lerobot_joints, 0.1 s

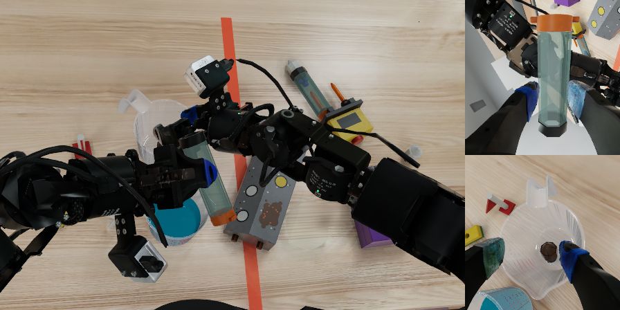R joints 42 0 -66 51 57 -4 -27, 362 122 106, 41 60 -68, 60 -75 -29, 49. L joints -37 -88 67 114 51 20 -34, 223 108 271, 26 -86 -44, 21 49 -84, 27. Camera 1 202 865, 37 -20 -91, -8 -98 18
{"right_j1.pos": 41.7, "right_j2.pos": 0.1, "right_j3.pos": -66.3, "right_j4.pos": 50.8, "right_j5.pos": 57.2, "right_j6.pos": -3.8, "right_j7.pos": -27.0, "right_grip.pos": 54, "left_j1.pos": -37.2, "left_j2.pos": -87.9, "left_j3.pos": 66.8, "left_j4.pos": 113.8, "left_j5.pos": 50.6, "left_j6.pos": 19.5, "left_j7.pos": -34.3, "left_grip.pos": 29}

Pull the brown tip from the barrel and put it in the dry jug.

{"right_j1.pos": 41.6, "right_j2.pos": 0.7, "right_j3.pos": -66.1, "right_j4.pos": 52.2, "right_j5.pos": 57.3, "right_j6.pos": -4.5, "right_j7.pos": -27.5, "right_grip.pos": 54, "left_j1.pos": -37.2, "left_j2.pos": -87.9, "left_j3.pos": 66.8, "left_j4.pos": 113.8, "left_j5.pos": 50.6, "left_j6.pos": 19.5, "left_j7.pos": -34.3, "left_grip.pos": 0}
